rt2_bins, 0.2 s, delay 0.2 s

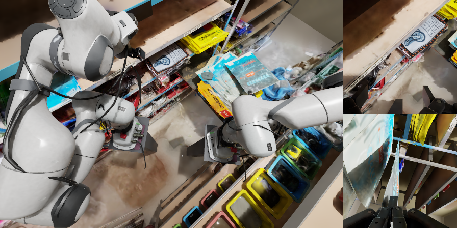R 390 -553 285, 100 3 -4, 3 22 97, 2. L 241 236 697, 45 0 -89, -1 -100 -1, 88. Camera -167 12 1167, 32 2 -95, 12 -99 2

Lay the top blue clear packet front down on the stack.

0 130 126 152 78 122 134 255 128 128 128 128 128 128 1
